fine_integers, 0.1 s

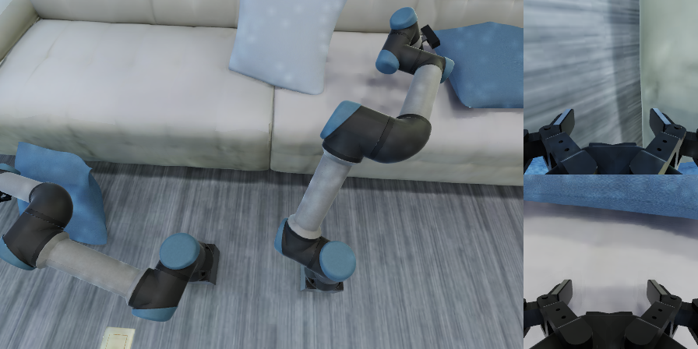R 742 -595 460, 10 -60 -80, -98 -20 3, 85. L 296 1116 138, 65 -8 -75, 75 -10 66, 85. Camera -156 -19 1214, 46 3 -89, 6 -100 0
74244,-59451,46003,20478,-16572,6618,8491,29612,111552,13841,19064,16748,6361,8490

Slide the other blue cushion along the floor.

68485,-48415,45887,22722,-14773,6408,8491,29307,109933,13332,19017,16876,6299,8493
